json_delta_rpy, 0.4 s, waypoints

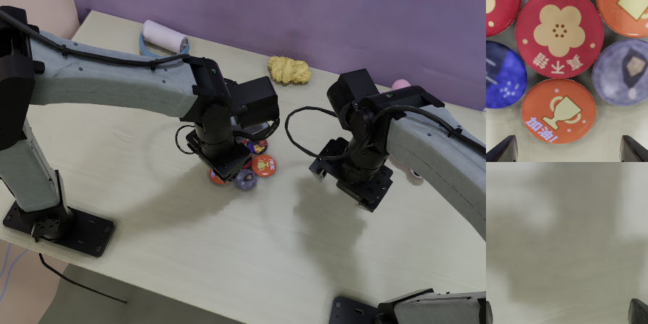R 201 -169 83, 1 1 -100, -35 -94 -1, 75. L 193 53 48, 4 -5 -100, -50 -87 2, 55. Camera -101 -67 711, 42 11 -90, 30 -95 2

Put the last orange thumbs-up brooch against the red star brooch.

{"right": {"position": {"x": -0.1, "y": 0.3, "z": 0.0}, "rotation": {"roll": 0.1, "pitch": 0.0, "yaw": 0.0}, "grip": 0.77}, "left": {"position": {"x": -19.6, "y": 5.1, "z": 66.5}, "rotation": {"roll": -11.1, "pitch": -17.3, "yaw": 1.2}, "grip": 0.76}}
